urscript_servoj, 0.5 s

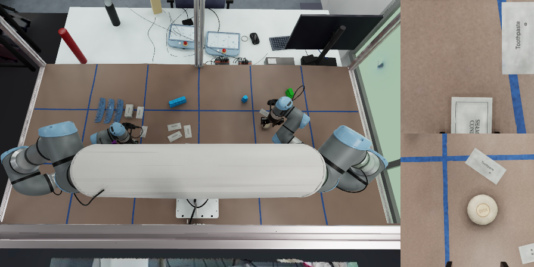R joints 51 -89 115 -83 123 51, 427 -459 140, 0 0 -100, -5 -100 0, 58. L joints -33 -84 -106 -122 -112 -58, 331 456 11, 0 0 -100, -18 -98 0, 59. Camera -160 4 1564, 35 -1 -94, -1 -100 1
servoj([0.8986, -1.5604, 1.9994, -1.4572, 2.1386, 0.8893]) # right
rq_move(85) # right
servoj([-0.5689, -1.4624, -1.8438, -2.1267, -1.9584, -1.0086]) # left
rq_move(85) # left

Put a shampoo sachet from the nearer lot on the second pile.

rq_move(87) # right
servoj([-0.5813, -1.4529, -1.8820, -2.0946, -1.9666, -0.9913]) # left
rq_move(175) # left
